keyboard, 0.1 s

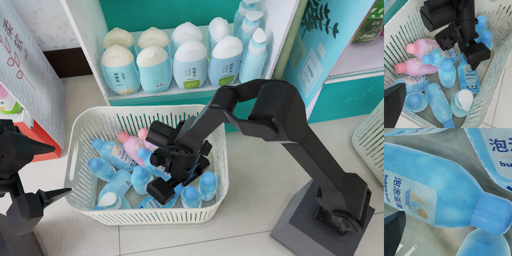R -46 837 240, -24 91 -33, 62 41 67, 86. L -240 533 192, 62 70 35, 49 -1 -87, 86. Camera 887, 0 89 46, 100 0 0

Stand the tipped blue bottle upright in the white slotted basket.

R> a3 f1 s1 e1 j1 x1
